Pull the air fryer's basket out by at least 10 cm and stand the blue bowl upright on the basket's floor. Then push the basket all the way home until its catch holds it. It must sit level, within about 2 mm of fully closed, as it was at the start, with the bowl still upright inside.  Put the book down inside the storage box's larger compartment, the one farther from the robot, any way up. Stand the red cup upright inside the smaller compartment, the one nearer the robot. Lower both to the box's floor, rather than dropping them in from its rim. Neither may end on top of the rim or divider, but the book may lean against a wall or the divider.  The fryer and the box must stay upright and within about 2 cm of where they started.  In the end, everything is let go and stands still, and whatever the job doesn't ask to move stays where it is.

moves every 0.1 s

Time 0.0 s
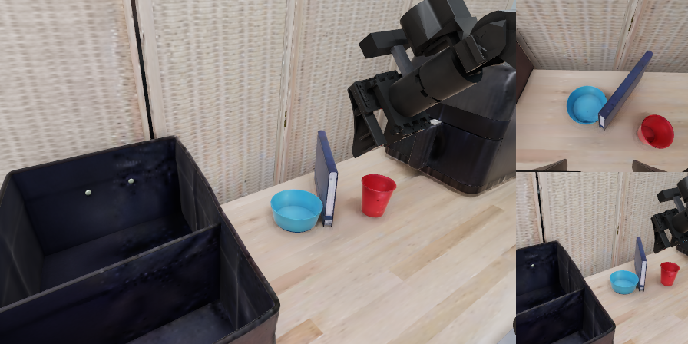C530 R548563385459568561582498557074

R498502509500504500487
R495505518499508500487
R492509532499515501495
R489513542499520501506
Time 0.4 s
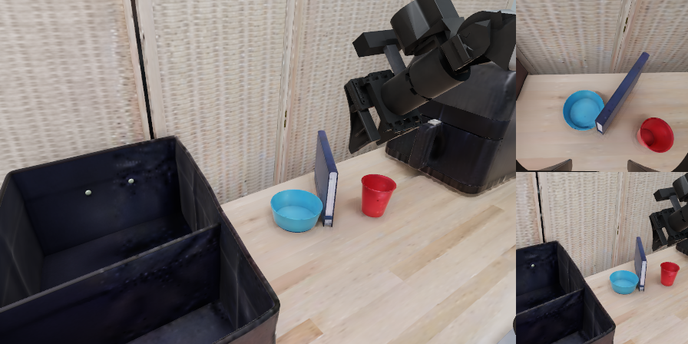C530 R546564390463569563586499551061

R492512537499518500500
R492511537500520501500
R492509539501521501500
R492508536501520501500
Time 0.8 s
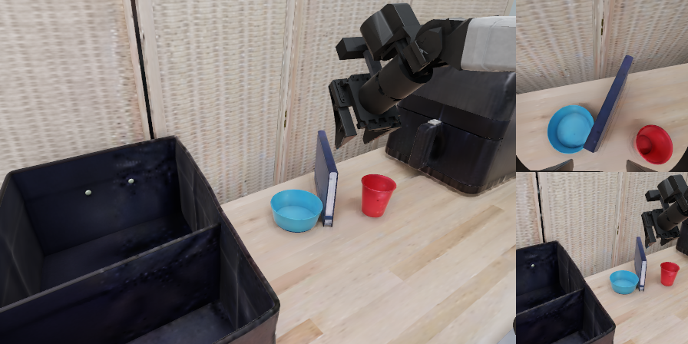C530 R543568402475569568594499535060

R492512538501520501500
R494515535501520501500
R494515533501519501500
R495514529501518501500
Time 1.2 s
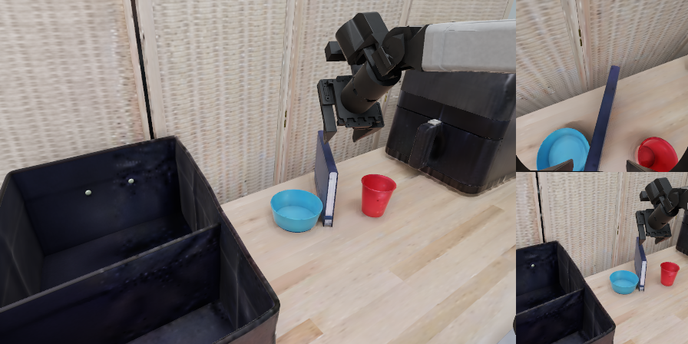C530 R541572412487569571598500518060

R496512524501515501500
R497510520501513501500
R497509516501511500500
R498509513500509500500
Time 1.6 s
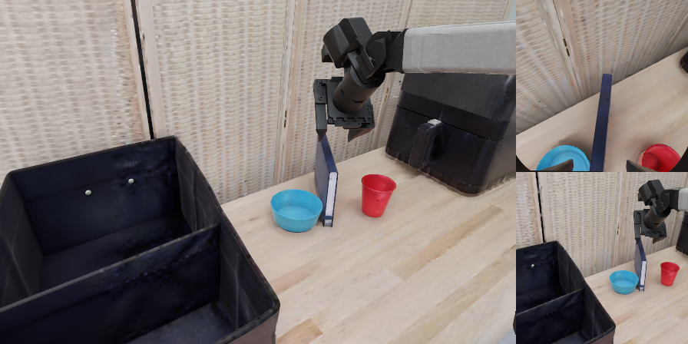C530 R540573418494568573600501507060

R498509511500508499500
R498510510499507499500
R498511509499506499500
R499513508499506498500
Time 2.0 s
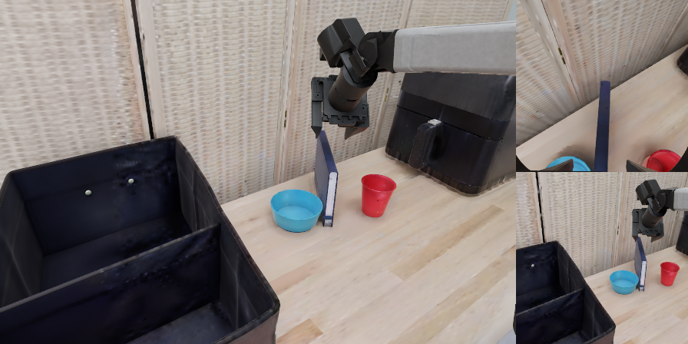C530 R539574421497567574600503501060

R500513505498505498500
R500511504498504498500
R500509502498503498500
R501509500498502498500
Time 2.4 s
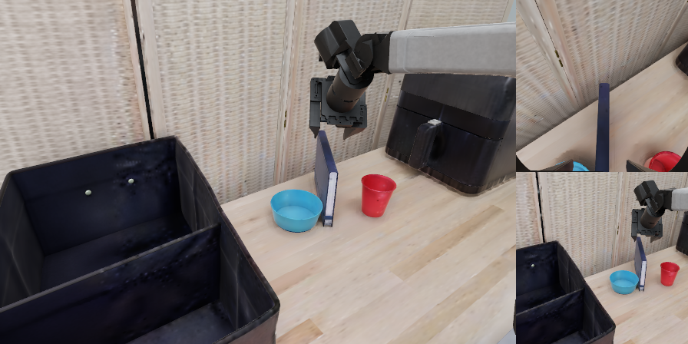C530 R539574423499567575600503499060

R501510499498502497500
R501511499498502497500
R501510499498501497500
R501508498
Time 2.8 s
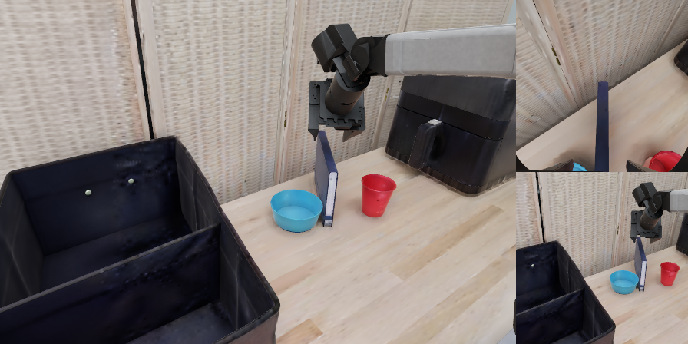C530 R539576423501567574600501497060

R501504498
R501501499
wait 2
R501510506
R501519513
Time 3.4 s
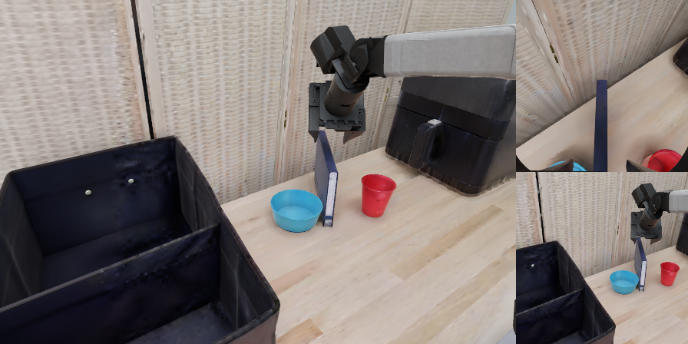C530 R539577423502568574600500497060

R501519513
R500524513
R503523512
R503521513
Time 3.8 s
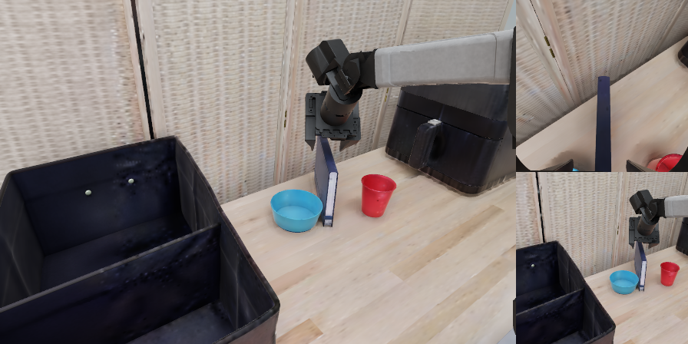C530 R538583425503568573600499497060

R502519513
R501516512
R500514510
R500513508
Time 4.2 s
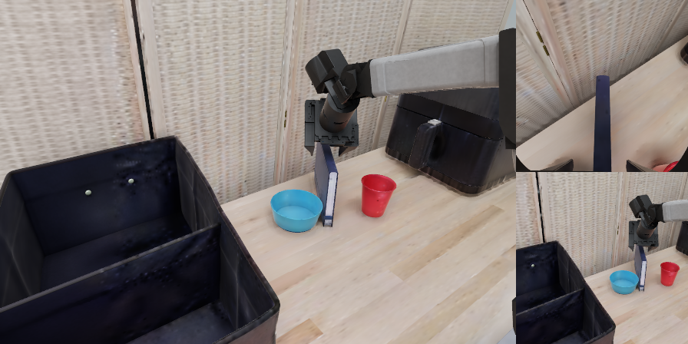C530 R538587427503568573600499496060

R501513507
R501514506
R502515506
R502512506
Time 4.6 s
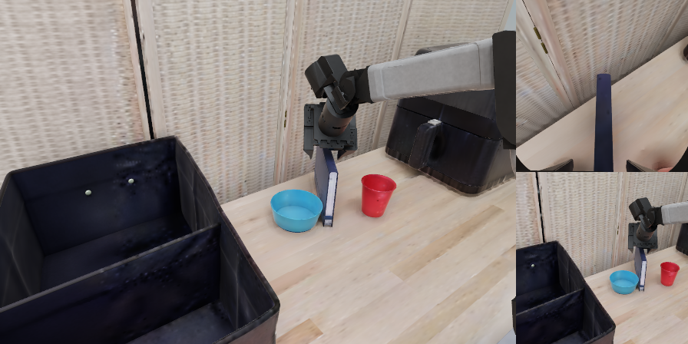C530 R538590428503568573600500496060

R502510505
R501507505
R501506504
R502506503
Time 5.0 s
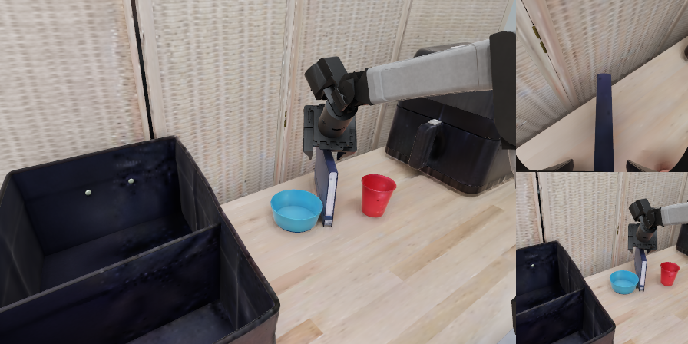C530 R538590428503567574600500497060

R502506503
R502505502
R501503502
hold
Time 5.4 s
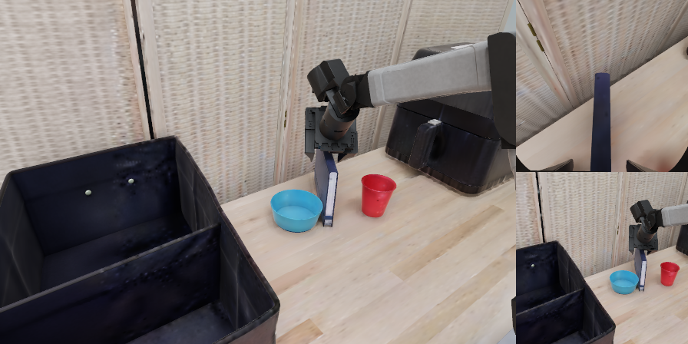C530 R539592429502568573600500497060

hold
hold
hold
hold
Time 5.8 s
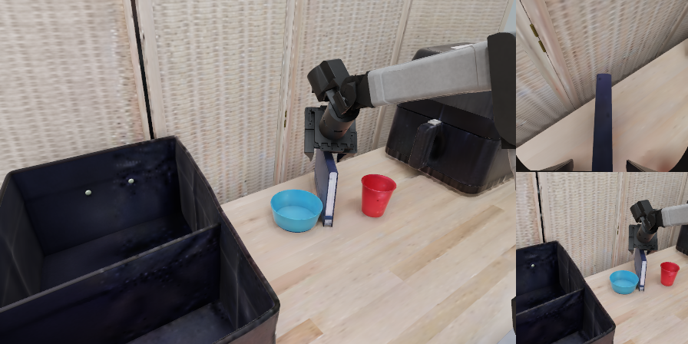C530 R539592429501568574600501498060

R501501499499501500460
R500500499499501500460
R500500499499501500460
R500500500500501500475
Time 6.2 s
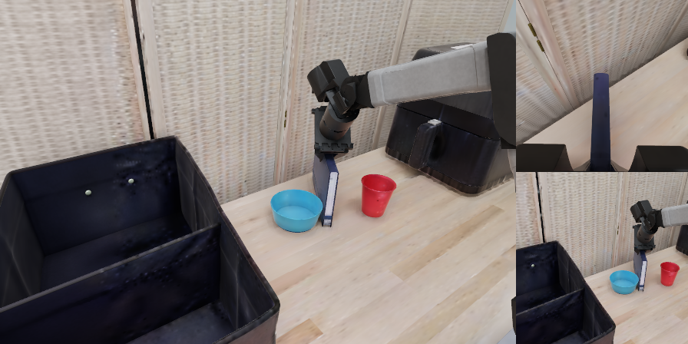C530 R539592429502568574600500498017

R499500499499500500484
R499500499499500500484
R499500499499500500484
R502487499
R504475499
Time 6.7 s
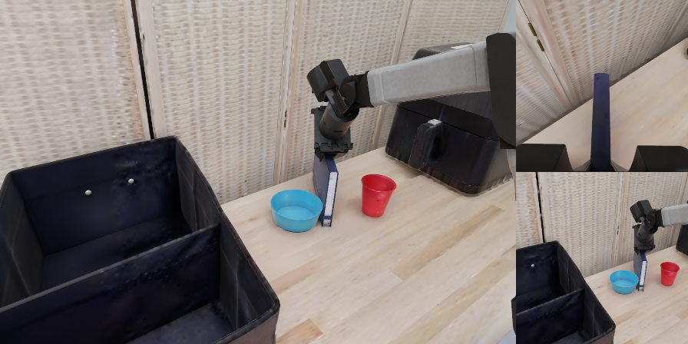C530 R539592429502569573600500498017

R507454494500499501490
R510433492502497502490
R501417486506495504490
R499422491509495506490
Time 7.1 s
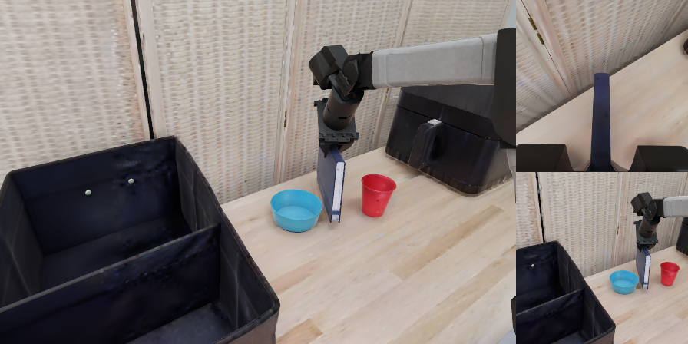C530 R541585425502575566600498500017

R490413484512493508490
R492427488512494507490
R480424480512491509490
R469419472513489511490
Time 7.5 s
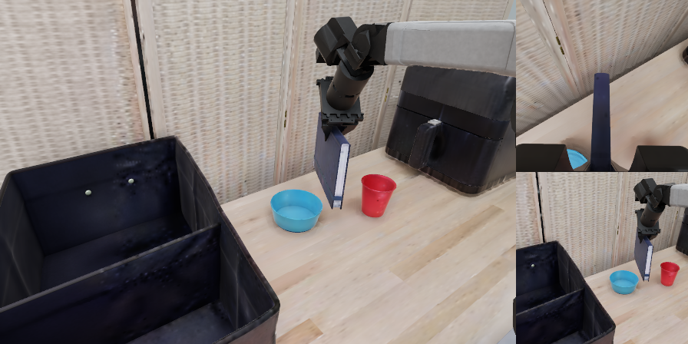C530 R538574420496574567600501505017

R474428477512491510490
R468422473513490513490
R480433483513494512490
R476429478513493513490
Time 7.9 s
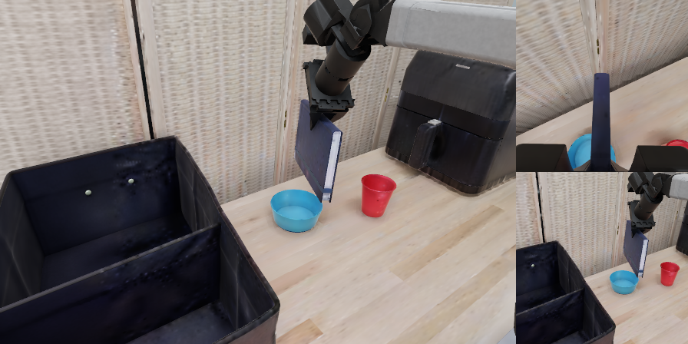C530 R528564413485573567599506515017

R469424471513491515490
R474430476513492514490
R467424470513491517490
R465422466513490518490
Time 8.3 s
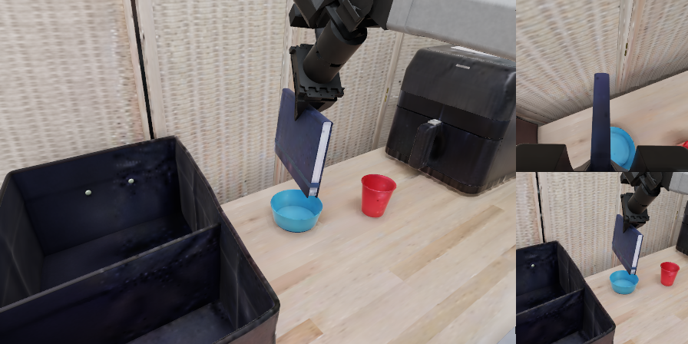C530 R519556404474571566596512525017

R475431475512493516490
R469429472512492518490
R471434472511492518490
R470433471511492518490
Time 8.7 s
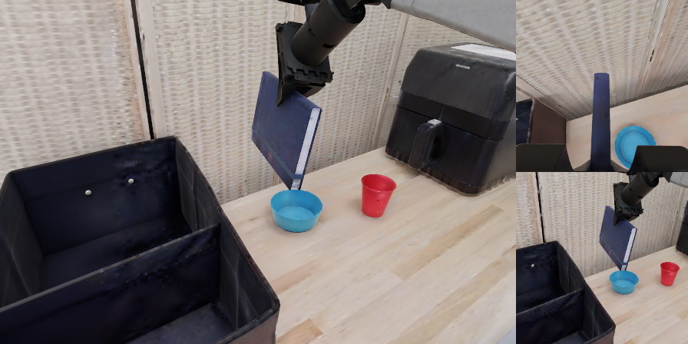C530 R509546396463566565592518534017

R467434471511491518490
R476443479510494516490
R475448481509494516490
R473454482508494515490
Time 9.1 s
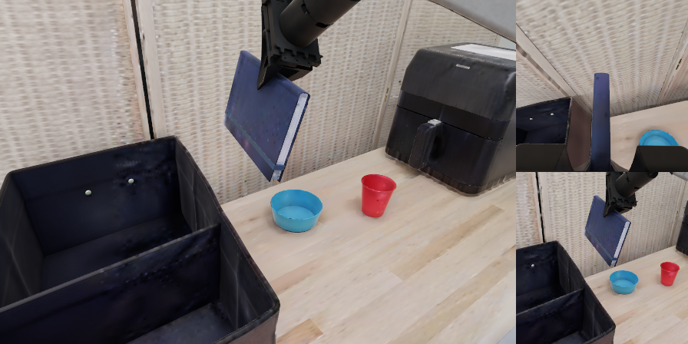C530 R501537387452561563587525542017

R467453478508492515490
R471455482508493515490
R469454479508493516490
R469454479508493516490
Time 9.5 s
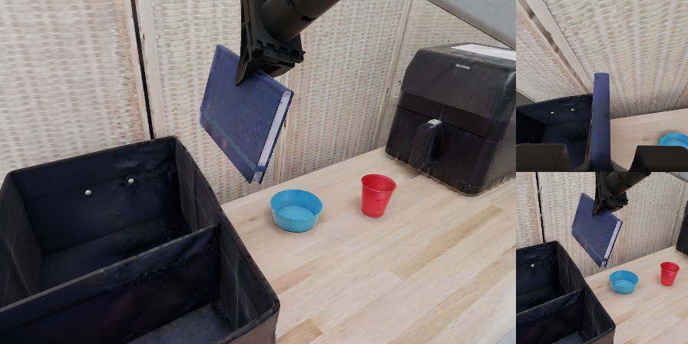C530 R492534380444558559582528550017

R465452479509492516490
R471455483508493516490
R475459484508494515490
R479463487507495513490
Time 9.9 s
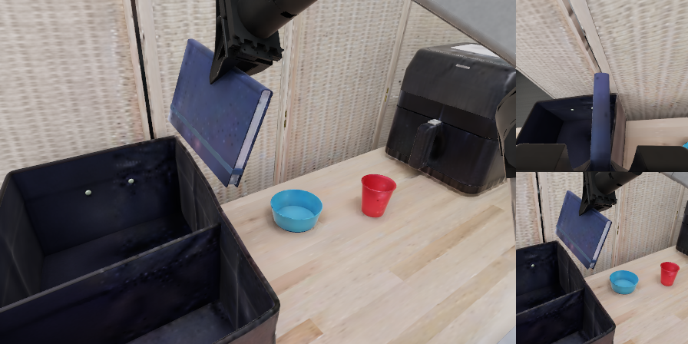C530 R484532374437555555577530557017

R477462490508495514490
R477461491508495514490
R481462491508495514490
R483460493508496514490
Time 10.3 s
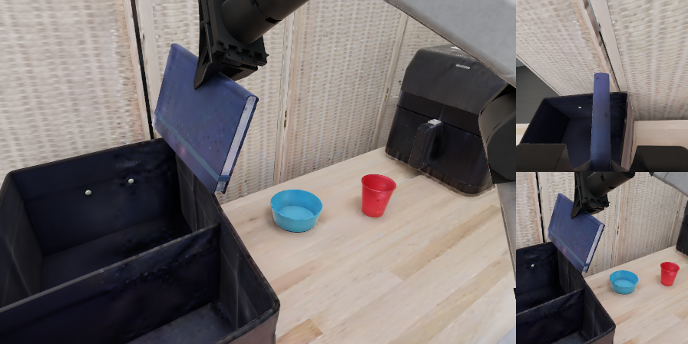C530 R479533371435555552574531560017

R486458494508497514490
R486458496509497514490
R487460495508497514490
R487462495508497513490
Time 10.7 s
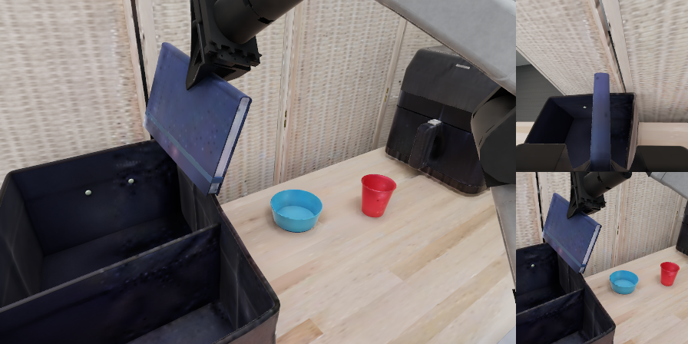C530 R477532369433554551572531562017

R487462496508497514490
R489461498508497514490
R491460499508498514490
R492460501508499514490
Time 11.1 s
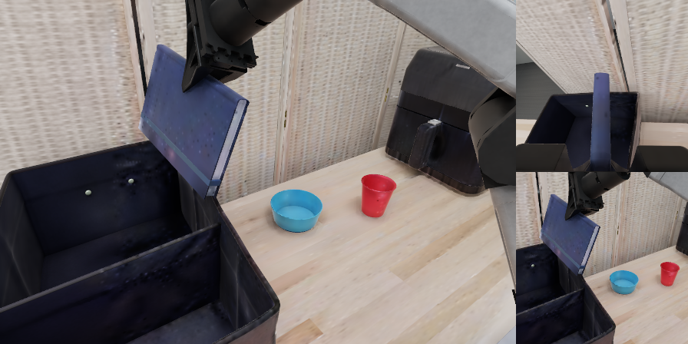C530 R476533369433554550571530563017

R492460501507499514490
R492460501507499514490
R493461501507499514490
R494463500507500513490
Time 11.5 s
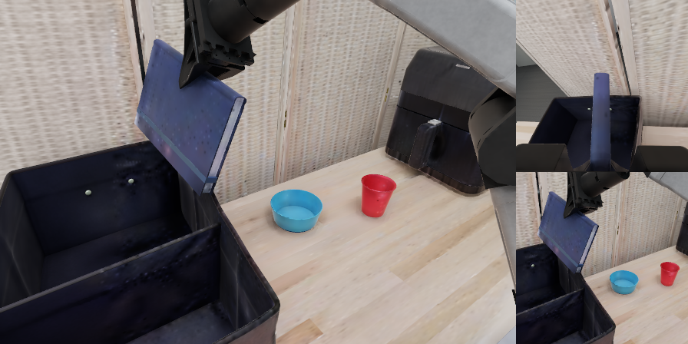C530 R474531369431551551570531564017

R496466500506500511490
R499472500504500509490
R503477501503501507490
R504484502502501505490
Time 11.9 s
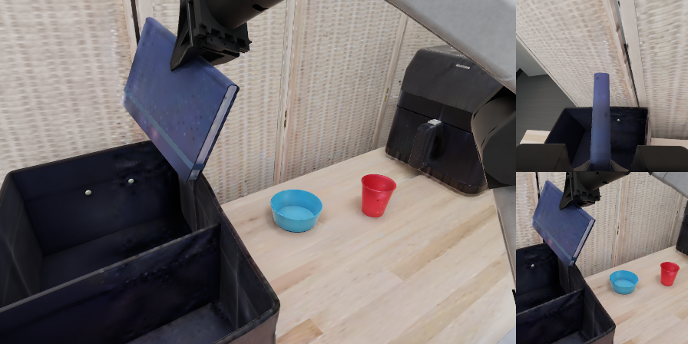C530 R472524368426543552567534566017

R504492502
R502501503
R499510503499501497490
R497516502498501496490
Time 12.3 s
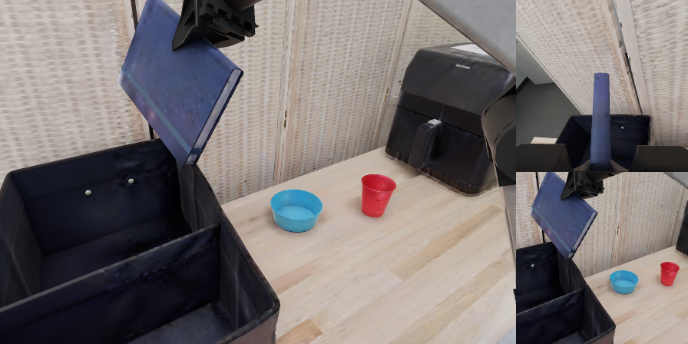C530 R474519368424538553565536567017

R497516502498501495490
R497516502498500496490
R497512502498500497490
R497512501498500497490
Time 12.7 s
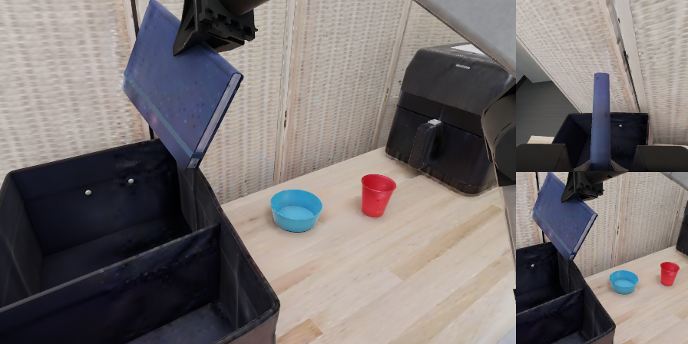C530 R474521368425540553566535566017

R497509501
R498507500
R499504500
hold
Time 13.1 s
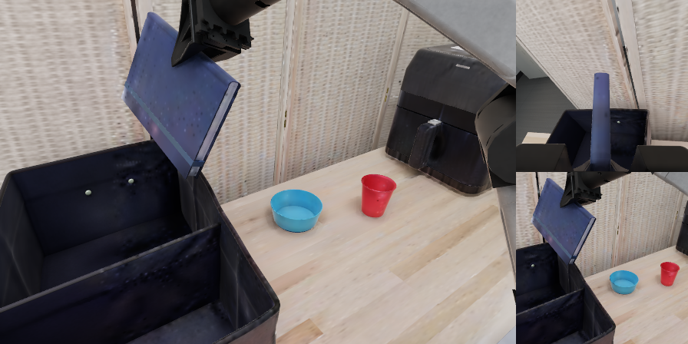C530 R473524368427543552567534566017

R501495499
R501493499
R500494499
R500498500
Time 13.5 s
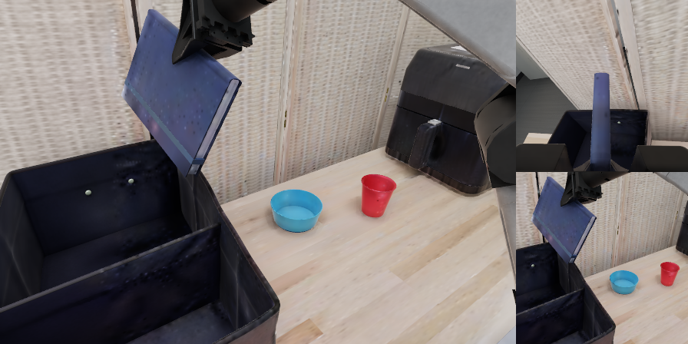C530 R473523368426543552567535566017

R500499500
hold
R491508498501497498490
R483517497502495496490
R474528495503492494490
R468536495505490492490
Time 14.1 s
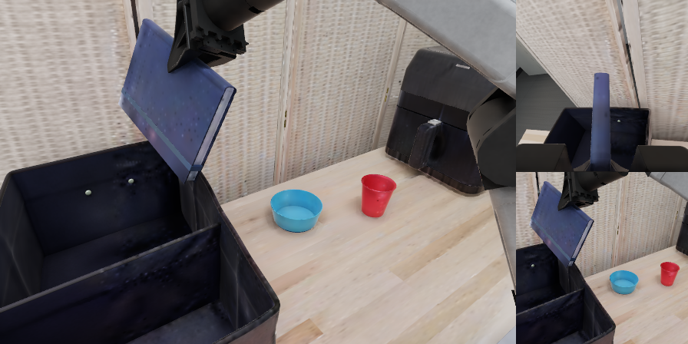C530 R470527369426545551566532568017

R464539492505488492490
R463541489506487491490
R464542489506486491490
R466542489506486491490
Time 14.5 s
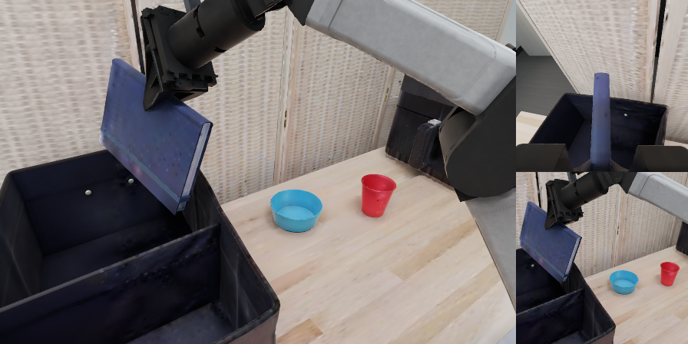C530 R461541366426551544561524576017

R475527492506490495490
R478525492506490495490
R478524491507489496490
R475531490507488494490
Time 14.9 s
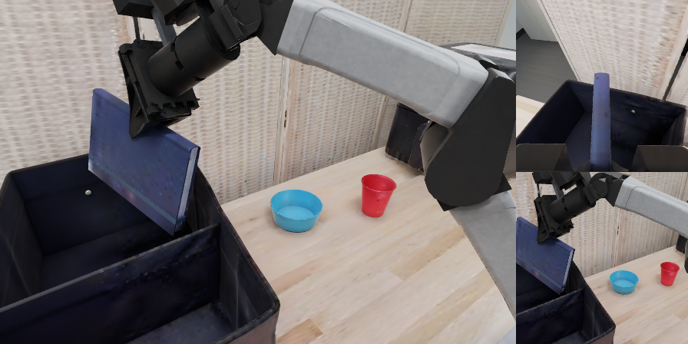C530 R455549364425554539555518581017

R479530491505490494490
R481540490505489492490
R483542490505488491490
R483541489506487491490
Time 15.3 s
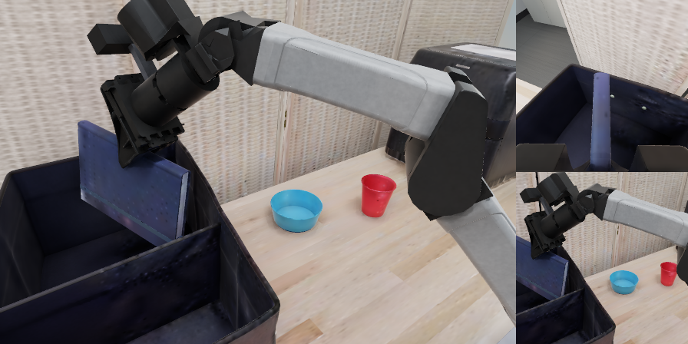C530 R450560362426559534549512586017

R485531491505489493490
R486537489505489492490
R489538488504489491490
R490535487505489492490
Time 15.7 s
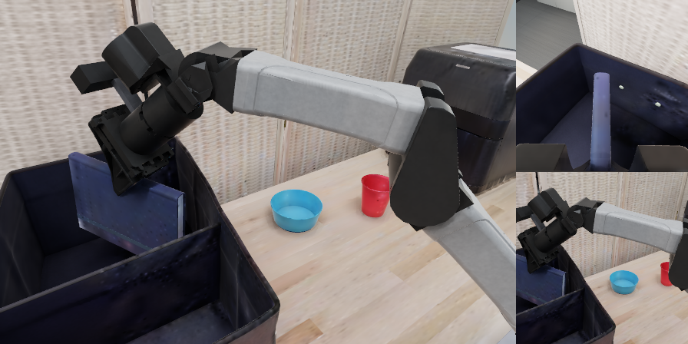C530 R447571360429564529542506590017

R491532488504491493490
R493531490504492494490
R495531492503494494490
R496530493502495494490
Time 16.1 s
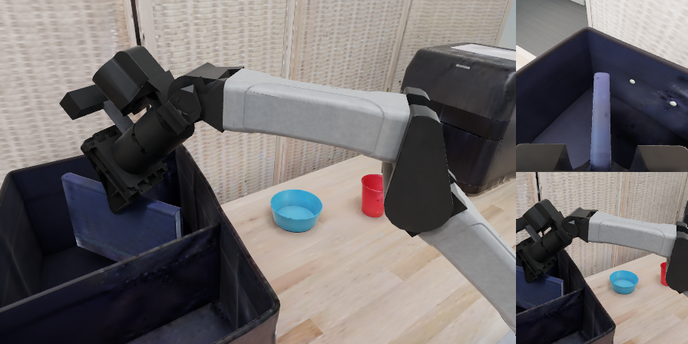C530 R446578358430566526538503593017

R497526494502495495490
R497523494502496496490
R498520494502496497490
R499518494502496497490
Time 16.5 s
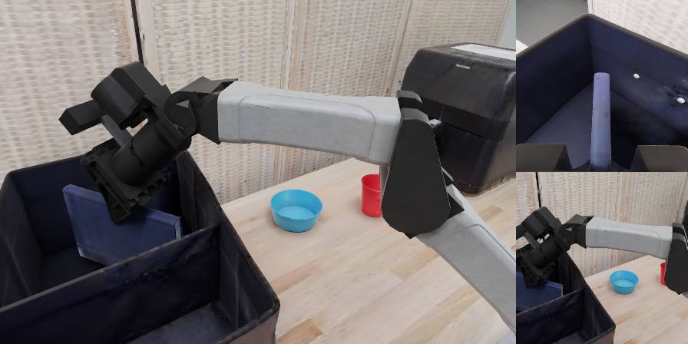C530 R445583358431567526537502593017

R499516494502496497490
R500513495502497498490
R499512495502497499490
R500511494502497499490
